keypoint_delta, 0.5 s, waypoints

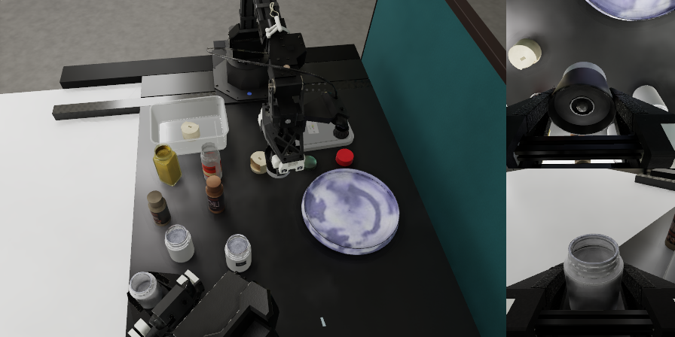R -218 771 277, -77 13 63, 63 -1 77, 48. L 52 661 504, -1 100 0, 23 0 -97, 53. Camera 815, 0 81 59, 100 0 0

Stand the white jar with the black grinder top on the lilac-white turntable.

R526470483527497534472498467 L500501499491499539510499461
